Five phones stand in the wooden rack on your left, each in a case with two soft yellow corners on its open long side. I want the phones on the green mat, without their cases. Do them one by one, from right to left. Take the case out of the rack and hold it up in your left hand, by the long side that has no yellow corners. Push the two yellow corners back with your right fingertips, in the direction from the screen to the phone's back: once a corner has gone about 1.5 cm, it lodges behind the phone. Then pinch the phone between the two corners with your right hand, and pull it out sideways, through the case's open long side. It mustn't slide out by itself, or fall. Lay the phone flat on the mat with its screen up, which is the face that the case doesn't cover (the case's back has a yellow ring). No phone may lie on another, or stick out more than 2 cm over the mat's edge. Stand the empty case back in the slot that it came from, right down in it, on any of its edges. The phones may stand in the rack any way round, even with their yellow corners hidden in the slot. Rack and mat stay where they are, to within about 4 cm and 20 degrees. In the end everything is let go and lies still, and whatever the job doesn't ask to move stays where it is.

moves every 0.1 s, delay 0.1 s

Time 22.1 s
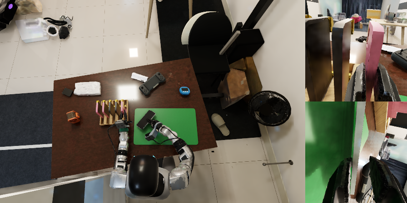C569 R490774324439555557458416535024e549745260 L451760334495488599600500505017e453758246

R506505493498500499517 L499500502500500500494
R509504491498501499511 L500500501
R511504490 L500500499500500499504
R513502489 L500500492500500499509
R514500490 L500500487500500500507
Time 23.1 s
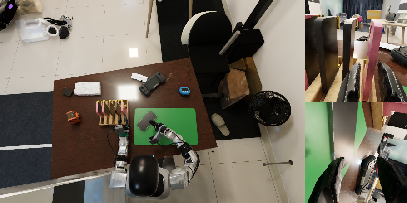C569 R496768318439555557458416535044e556744254 L450759326495488599600500505026e452759238

R503489499 L494500494
R504497499 L490500497
R504503499 L489501499
R504505499 L487502499
R504505499 L488503499499501499500
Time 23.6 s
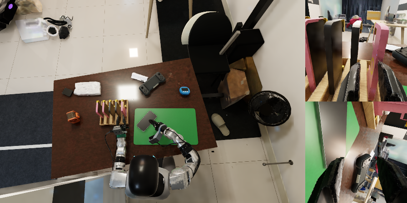C569 R496763318439554557458416535044e557743255 L447759325496487599600501505026e450759237

R504505499 L488502499
R503505499 L488503499
R502503499 L489503499
R502503500 L490502499
R501502500 L493501499
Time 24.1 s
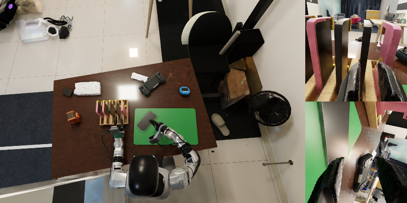C569 R497764318439556557458417537044e557743254 L443759325497488599600500503026e448758237

L496501499
L497502499
L497502499
L497502499
L498501499
L499501499
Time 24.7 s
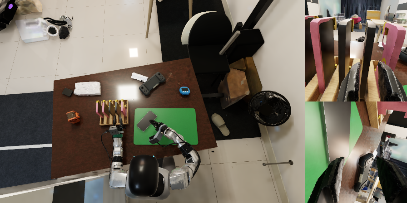C569 R497764318440556557458417537044e557743254 L442759325497488599600500503026e447758237

hold
hold
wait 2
R501499500500499501500 L499500506
R501499500 L499500511
R502497499498499502507 L499501519
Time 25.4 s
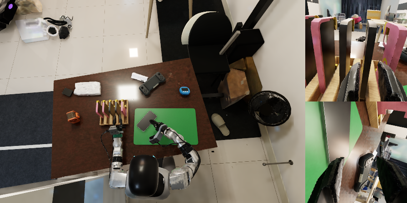C569 R497764318439556557458417537044e557743254 L442759326496488599600500504026e447758238

R504495499497500503507 L499501524
R506493499496499504506 L498501521
R506492498496499505500 L498503515
R507491497495498506505 L499502508499500501474
R508489497495498507500 L500500504500500501474
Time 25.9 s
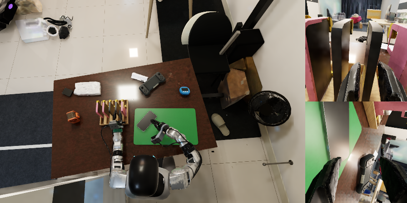C569 R499762317436555553462417540054e559742254 L441760334496488599600500504019e448757246

R509489497494498507506 L501499502500500500488
R509488497493498508500 L501499502500500500491
R510488497493498508505 L501499502500500500491
R510487498493498508500 L502498502500501500491
R509486498494498508505 L502493501
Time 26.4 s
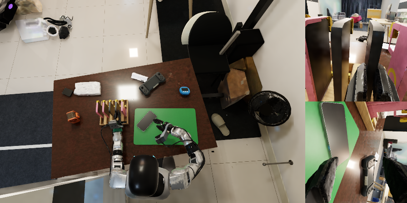C569 R503759315429553546469418547062e562739254 L441760334496489599600500504011e448757246

R509486497494498508500 L501487501
R509486497494498508506 L501473501
R510486498494499508500 L501459502
R507489499496499506500 L503464502503501500491
R506491500497499505500 L503464503503501500491
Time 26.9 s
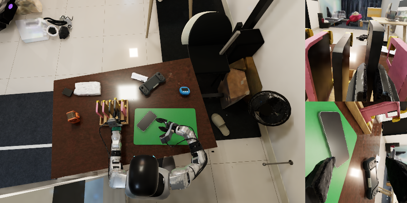C569 R507754314422549539477419555069e564736254 L441752335497490599600501503011e445756245

R506491499497499505500 L501462504503502500491
R508490499496499505500 L500454505504502500491
R508489499496499505507 L500451506504502500491
R507490500496499505507 L500451506503502500491
R507490500496499506500 L499451506503502500491
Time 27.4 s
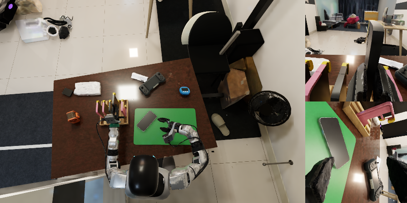C569 R510752313418546534481422559074e565735254 L441737338500489599600502501011e441754249

R506492500497499504500 L499465503503501499491
R507491499497499505500 L500466502502502498491
R507489498496499505500 L501461502502504498491
R507490499496499505500 L501462502502504498491
R506490499496499505500 L506474498499507495491
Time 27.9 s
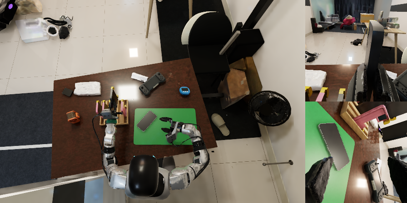C569 R512749312414541531486424563076e566734254 L442722340504489599600501496011e438749255

R506490498495498506500 L510483495496511491491
R506488498494498507500 L514485492494514489491
R505487498494498508500 L516487491494516487491
R504488498493498508500 L518489490493517487491
R502488498493498508500 L518490490493518487491
